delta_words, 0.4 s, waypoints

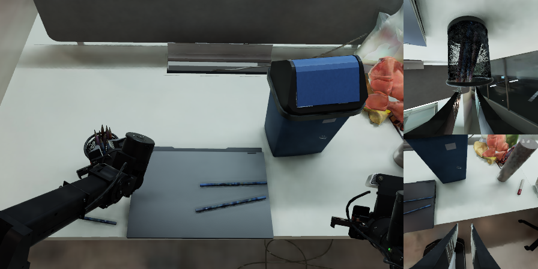R 349 657 266, 13 74 65, 98 -1 -19, 24. L -219 734 471, -48 48 74, -85 -6 -52, 27. Camera 856, 2 82 57, 100 -3 0

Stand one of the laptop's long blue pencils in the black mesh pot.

R right 0 tipaway 0 open 1 L right 14 up 17 near 21 tipright 1 open 1
